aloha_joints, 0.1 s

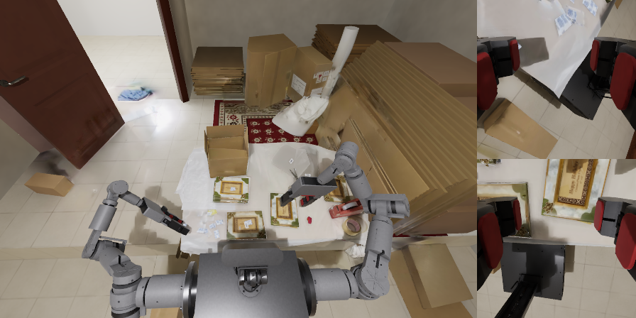R joints 1 56 47 -88 88 125 52, 416 -297 259, 13 16 -98, 2 -99 -15, 106. L joints -126 -44 113 -83 -92 102 25, 368 356 70, -16 -62 -76, -70 -48 53, 106. Camera -81 49 1256, 64 -4 -77, -4 -100 2
[-2.192, -0.776, 1.981, -1.449, -1.613, 1.779, 0.429, 1.00, 0.016, 0.986, 0.818, -1.535, 1.531, 2.186, 0.912, 1.00]

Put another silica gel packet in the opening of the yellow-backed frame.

[-2.143, -0.744, 1.944, -1.389, -1.650, 1.726, 0.233, 1.00, 0.014, 0.993, 0.815, -1.529, 1.530, 2.187, 0.908, 1.00]
